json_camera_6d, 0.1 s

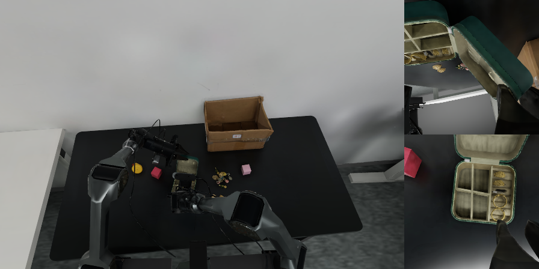R -58 248 1005, 6 15 99, 99 8 -7, 26. L -73 95 1064, 78 36 51, 16 -91 39, 18. Camera 1050, 1 -55 -83
{"right": {"position": [-0.058, 0.248, 1.005], "rotation": [0.094, -0.986, 0.139, 0.994, 0.084, -0.075], "gripper": 0.026}, "left": {"position": [-0.073, 0.095, 1.064], "rotation": [-0.604, 0.216, 0.767, 0.165, -0.908, 0.385], "gripper": 0.018}}

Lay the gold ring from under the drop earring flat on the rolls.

{"right": {"position": [-0.056, 0.247, 1.005], "rotation": [0.085, -0.986, 0.141, 0.995, 0.076, -0.070], "gripper": 0.025}, "left": {"position": [-0.073, 0.095, 1.064], "rotation": [-0.604, 0.215, 0.767, 0.165, -0.908, 0.384], "gripper": 0.040}}
